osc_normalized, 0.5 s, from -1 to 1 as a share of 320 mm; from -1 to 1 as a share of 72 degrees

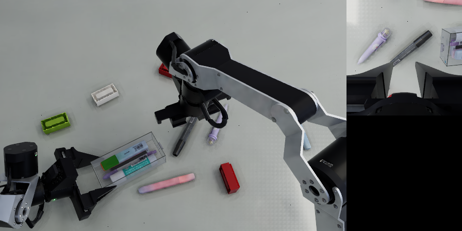R 374 -80 81, 11 1 -99, -30 95 -2, 39. L 278 124 24, 35 -78 -52, 91 41 1, 72. Camera 31 -16 719, 49 -3 -87, -7 -100 0

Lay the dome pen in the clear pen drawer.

[0.057, -0.202, -0.082, 0.020, 0.072, -0.565, 0.10, 0.000, 0.000, 0.000, 0.000, 0.000, 0.000, -0.43]
